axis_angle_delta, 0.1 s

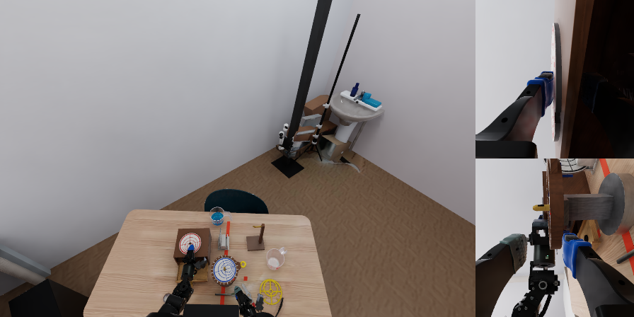R 184 -69 124, 85 52 -7, -6 -4 -100, 35. L 369 166 115, 100 4 -5, -5 -2 -100, 26. Camera -54 -70 1204, 71 1 -71, 2 -100 1

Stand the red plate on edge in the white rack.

right position: 0.0 0.0 0.0; rotation: -0.47 0.73 0.50 0.1; gripper: 3.6
left position: -2.3 -0.1 -0.8; rotation: 0.25 0.91 -0.33 1.6; gripper: 2.6
